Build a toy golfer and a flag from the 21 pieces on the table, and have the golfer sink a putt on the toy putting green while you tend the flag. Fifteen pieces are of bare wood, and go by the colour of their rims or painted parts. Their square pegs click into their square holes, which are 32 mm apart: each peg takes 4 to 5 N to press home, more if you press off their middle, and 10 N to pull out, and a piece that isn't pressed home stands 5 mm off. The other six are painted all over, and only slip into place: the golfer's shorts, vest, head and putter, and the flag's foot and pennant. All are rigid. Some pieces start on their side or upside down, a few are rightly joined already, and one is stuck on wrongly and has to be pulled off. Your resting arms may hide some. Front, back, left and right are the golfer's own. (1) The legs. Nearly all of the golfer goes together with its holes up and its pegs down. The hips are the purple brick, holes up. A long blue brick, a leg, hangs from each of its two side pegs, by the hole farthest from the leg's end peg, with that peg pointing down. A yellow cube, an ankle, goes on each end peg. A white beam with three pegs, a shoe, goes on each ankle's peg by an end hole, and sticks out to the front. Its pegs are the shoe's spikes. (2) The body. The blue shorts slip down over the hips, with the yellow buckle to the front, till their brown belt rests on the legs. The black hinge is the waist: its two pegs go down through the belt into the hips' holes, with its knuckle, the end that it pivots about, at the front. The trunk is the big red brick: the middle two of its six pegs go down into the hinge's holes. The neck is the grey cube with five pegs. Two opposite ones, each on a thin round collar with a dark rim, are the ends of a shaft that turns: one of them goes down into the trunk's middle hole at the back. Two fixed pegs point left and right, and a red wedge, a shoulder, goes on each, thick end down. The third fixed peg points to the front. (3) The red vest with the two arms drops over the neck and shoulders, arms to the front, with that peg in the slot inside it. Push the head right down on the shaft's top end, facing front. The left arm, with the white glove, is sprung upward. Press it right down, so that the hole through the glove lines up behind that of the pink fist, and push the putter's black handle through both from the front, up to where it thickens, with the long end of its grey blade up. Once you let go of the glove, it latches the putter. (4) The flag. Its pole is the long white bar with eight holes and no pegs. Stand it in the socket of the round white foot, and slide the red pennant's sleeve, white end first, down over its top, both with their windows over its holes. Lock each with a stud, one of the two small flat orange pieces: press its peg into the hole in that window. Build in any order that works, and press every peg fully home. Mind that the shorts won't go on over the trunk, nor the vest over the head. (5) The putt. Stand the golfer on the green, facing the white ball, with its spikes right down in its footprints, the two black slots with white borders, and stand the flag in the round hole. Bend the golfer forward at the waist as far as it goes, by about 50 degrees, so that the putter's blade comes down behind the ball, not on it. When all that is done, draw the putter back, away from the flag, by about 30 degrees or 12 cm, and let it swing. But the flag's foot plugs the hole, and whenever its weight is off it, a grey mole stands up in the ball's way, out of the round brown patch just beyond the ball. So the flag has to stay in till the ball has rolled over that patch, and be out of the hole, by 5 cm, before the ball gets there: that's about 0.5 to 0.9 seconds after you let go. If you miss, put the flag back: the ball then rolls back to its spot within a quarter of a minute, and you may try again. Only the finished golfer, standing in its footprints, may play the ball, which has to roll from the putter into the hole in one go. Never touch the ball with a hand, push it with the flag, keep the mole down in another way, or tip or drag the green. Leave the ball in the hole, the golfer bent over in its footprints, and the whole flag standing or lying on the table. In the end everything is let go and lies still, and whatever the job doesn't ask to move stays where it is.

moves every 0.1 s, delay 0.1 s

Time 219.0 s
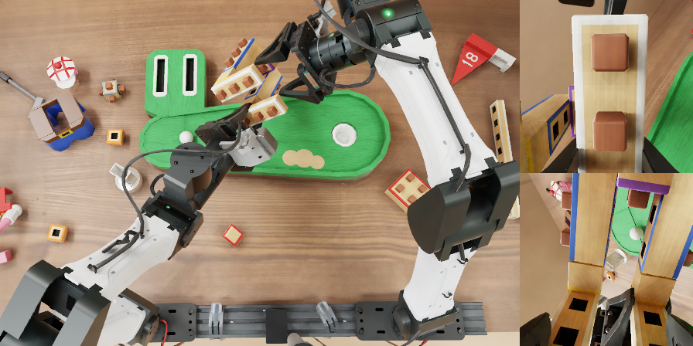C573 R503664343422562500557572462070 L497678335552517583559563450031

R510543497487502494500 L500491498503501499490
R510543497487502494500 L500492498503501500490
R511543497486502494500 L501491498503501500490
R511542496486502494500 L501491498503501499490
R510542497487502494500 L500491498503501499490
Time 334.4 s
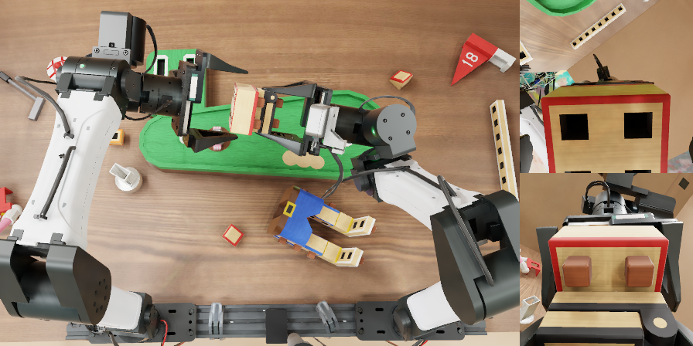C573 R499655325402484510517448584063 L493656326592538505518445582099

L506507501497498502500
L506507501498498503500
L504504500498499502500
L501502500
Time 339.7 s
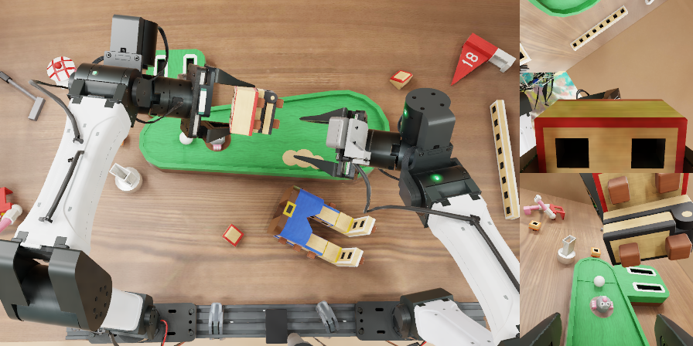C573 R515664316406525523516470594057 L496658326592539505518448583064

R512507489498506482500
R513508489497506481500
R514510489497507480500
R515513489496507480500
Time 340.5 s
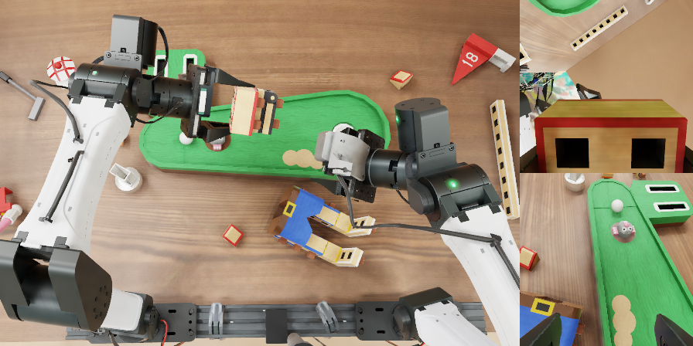C573 R524674309429565528521482596057 L496658326592539505518448583064

R508513491494504490500
R507515491493504490500
R507516492493504490500
R508519492491505490500
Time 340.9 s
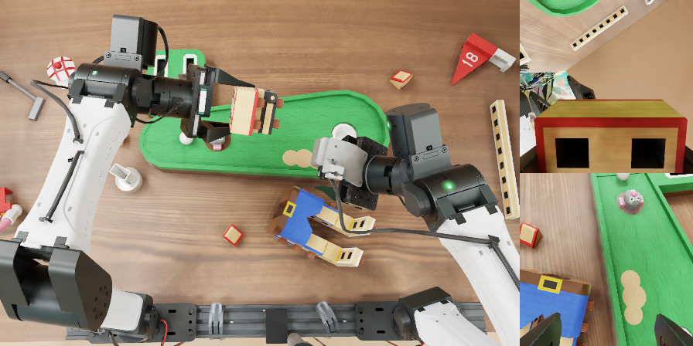C573 R526678307437573527523484596057 L496658326592539505518448583064

R510525489489507487500
R513530486487508484500
R515533484486509481500
R517535483485510480500
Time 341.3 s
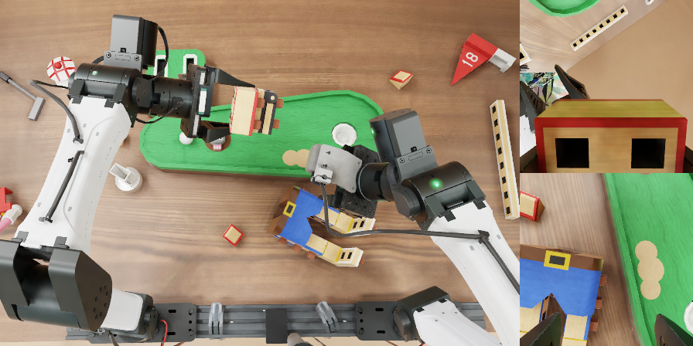C573 R529685303451584521526491596057 L496658326592539505518448583064

R518534483486511479500
R519533483487511480500
R515524487491509486500
R514523488491508488500
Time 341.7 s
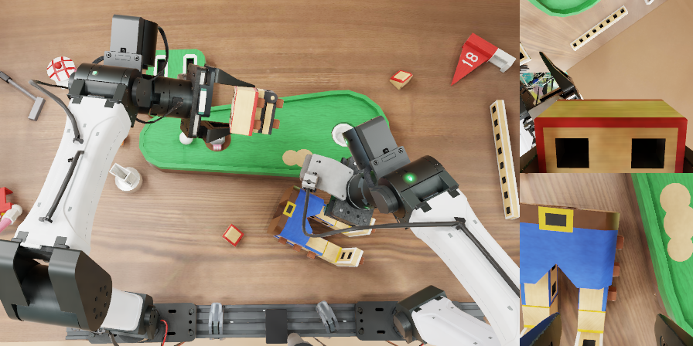C573 R533695300473595514534496594057 L496658326592539505518448583064

R512525486491506489500
R511528484490505489500
R510523484491504492500
R508521485492503494500
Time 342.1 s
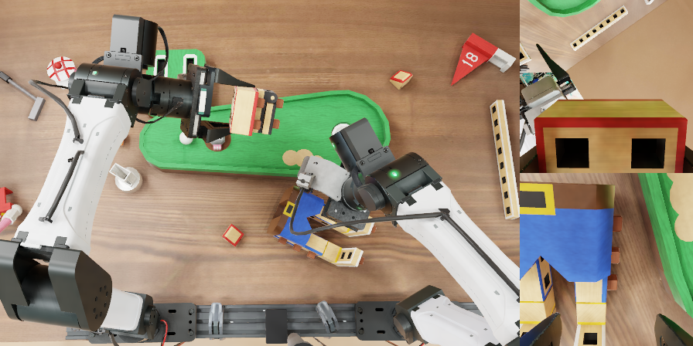C573 R535699299483598511539497592057 L496658326592539505518448583064

R507520486493502495500
R505521486493501496500
R505521487494501497500
R504520488494501497500
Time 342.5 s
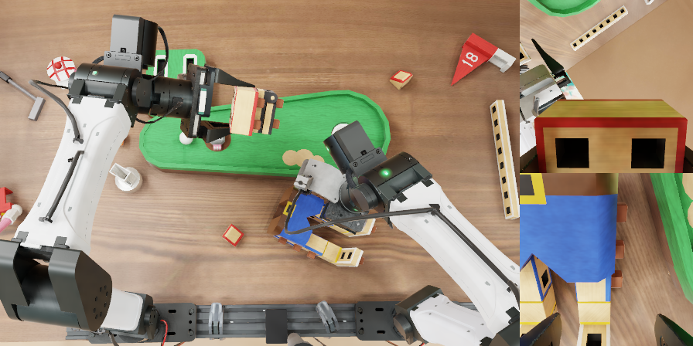C573 R535702298486599509541498591057 L496658326592539505518448583064

R504519487494501497500
R503518488494500498500
R504515488494500498500
R504512488495500499500
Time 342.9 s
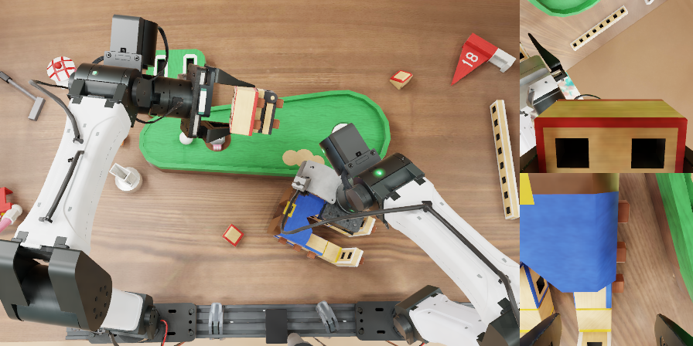C573 R535705298488599507541498591057 L496658326592539505518448583064

R504511488495500499500
R504510488495500499500
R504510488495500499500
R504510488495500499500
R504510488495500499500
R504510488495499499500
R503508490496499499500
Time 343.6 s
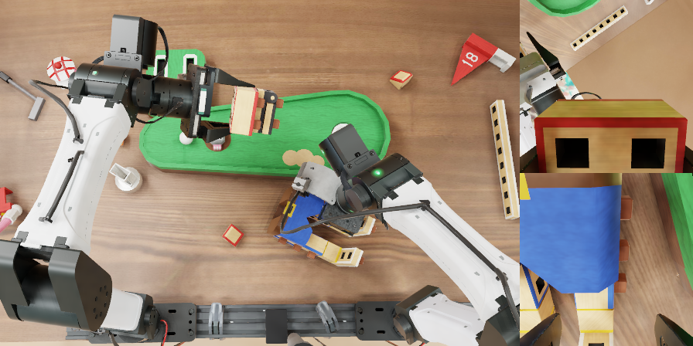C573 R536706297488599506542499591057 L496658326592539505518448583064

R502505494
R501504494
R501504494
R501504494
R501503495
R502503495
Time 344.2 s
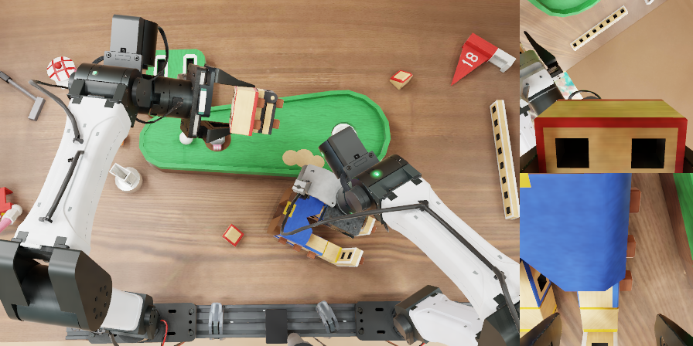C573 R536707296489599505541500591057 L496658326592539505518448583064

R501503496
R501503496
R501502496
R501502497
R501502497
R500502497
R500502497
R501502497
R501502497
R500501497
R500507497
R499513497
R498518497
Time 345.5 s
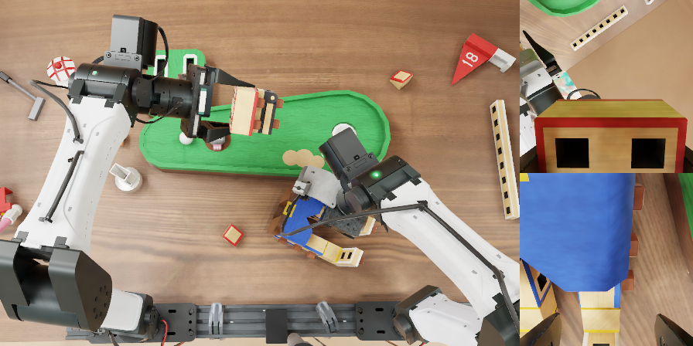C573 R536709296489599505541500591057 L496658326592539505518448583064

R498518496
R499512496
R500510497
R499509498
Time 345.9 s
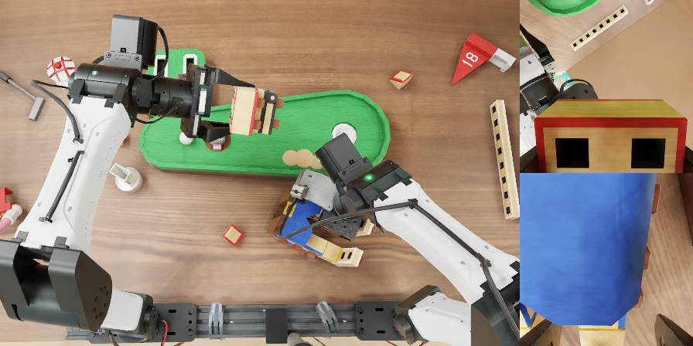C573 R535713296489599504541500591057 L496658326592539505518448583064

R499511498
R499511497
R499510497
R499510497
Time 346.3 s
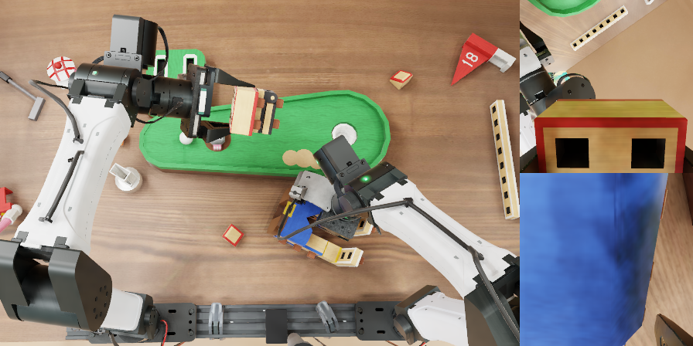C573 R535716296489599504541500591057 L496658326592539505518448583064

R500508498
R500505497
R500502497
R500502498
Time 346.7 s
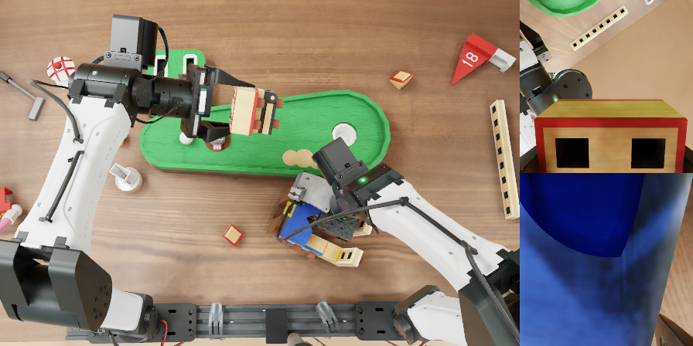C573 R535718296490599504541501591057 L496658326592539505518448583064

R500502498
R500502498
R500502498
R500501498
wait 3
R500501499499500501473
R500501499499500501473
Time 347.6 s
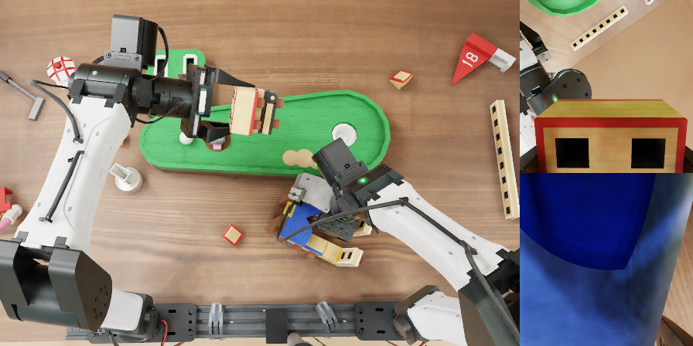C573 R535718296490599504541501591044 L496658326592539505518448583064

R500501499499500501487
R500501499499500501488
R500501499499500501488
R499500498499499501488
R497488502501499502490 L503501495507505500490
R494475506504500503490 L506502490514510499490
R494470507505500504490 L508503486519514499490
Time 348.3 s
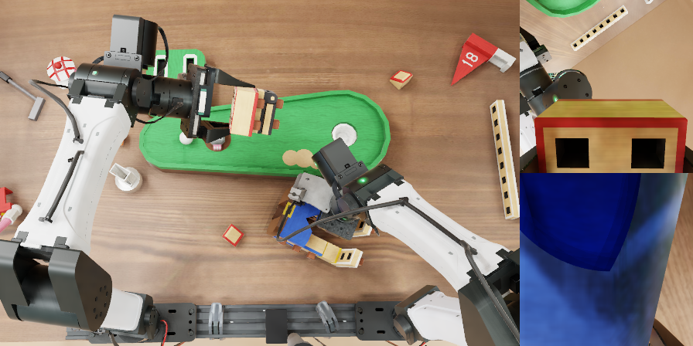C573 R536718295491600502541502591043 L496658325592539504520444580064

R494466509506500504490 L510503484522516499490
R494465511509501505490 L511505484523516499490
R495467509509502505490 L510506485524516498490
R500472504510503505490 L510508484523516499490
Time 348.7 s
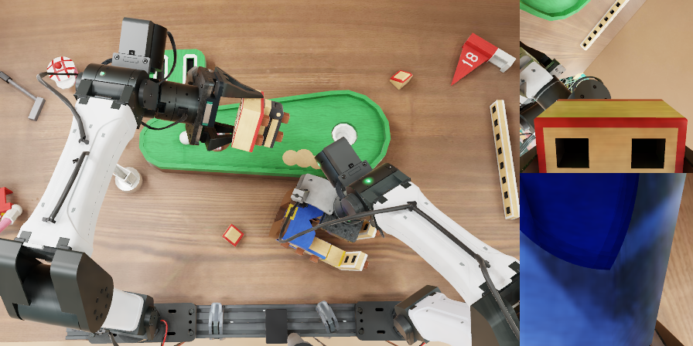C573 R536712294490599504541501591043 L499658322592538499531427561064

R504476501510505504490 L509509484523516499490
R506477499512506504490 L509509483523516500490
R508480498512507504490 L508510484523516500490
R508480498513507504490 L508511484523516501490
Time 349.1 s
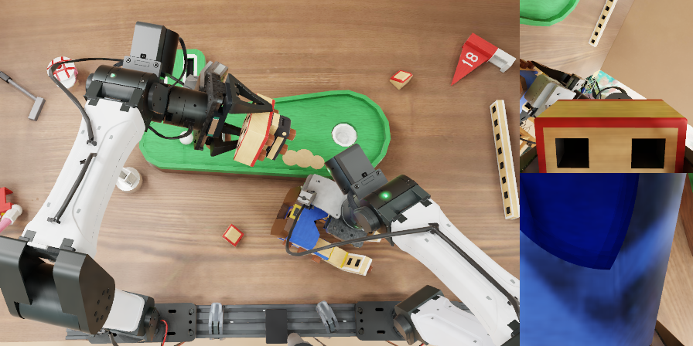C573 R538707292486598513545494589043 L502659318592539493538416538064

R508479499514507504490 L508512484524516501490
R508479499514508504490 L508512484524516501490
R509480500514508504490 L507512484524516501490
R510480499514509504490 L507512484523516501490
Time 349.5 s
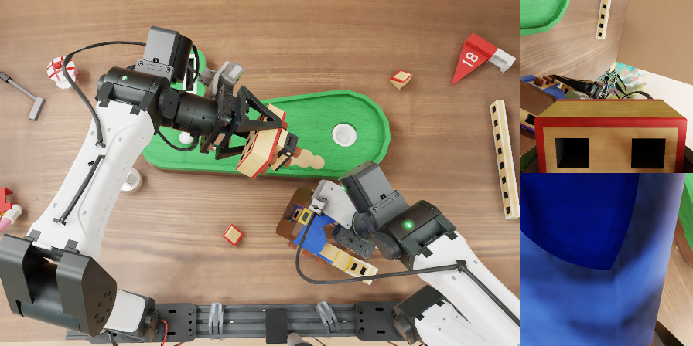C573 R540704291483596524550487586043 L505660315591540489542410513064

R511481498514509503490 L507511484524516501490
R510480498514509503490 L507511483524516501490
R511481498514509504490 L506511483523516501490
R511480500514510504490 L506510483524516501490
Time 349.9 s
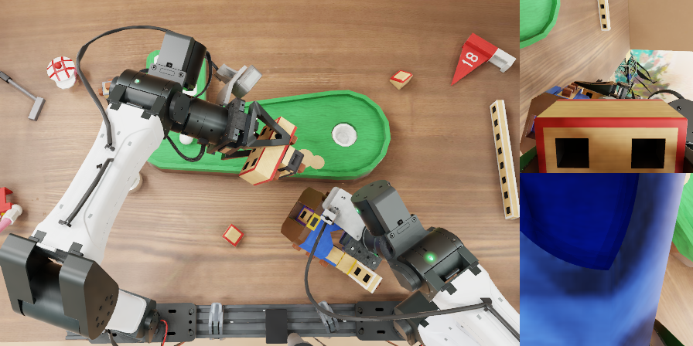C573 R543699288481590539556478580043 L508662311588544484541411482064

R511480500513510504490 L507510484524516501490
R509480502512509504490 L507510484524516501490
R508481502512509504490 L507510485525516500490
R505479505511508503490 L505510486523515500490
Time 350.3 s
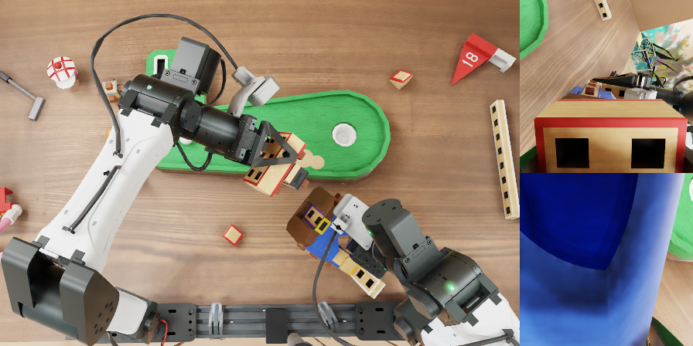C573 R545695287480585549562472574043 L511663307586548481536418455064

R503479506509507503490 L504510487521513501490
R502478508509507503490 L503509489517511501490
R500478509508506503490 L501508492511507501490
R497477510507505503490 L500508495506504501490
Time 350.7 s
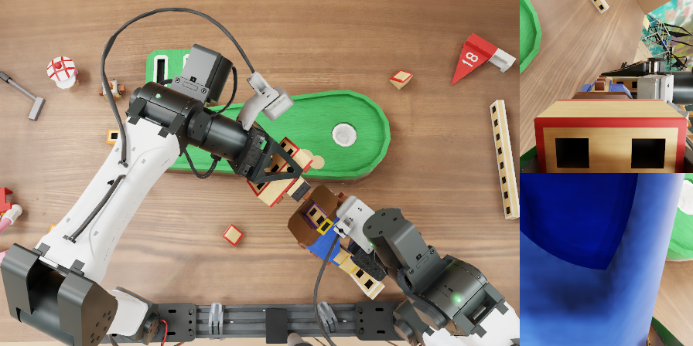C573 R545694287481583553564470571043 L513664304584551480529427438064

R497477510507505503490 L499507496503502501490
R495475511507504504490 L499507495
R493472512508504505490 L499506495
R493471512509504505490 L499506495
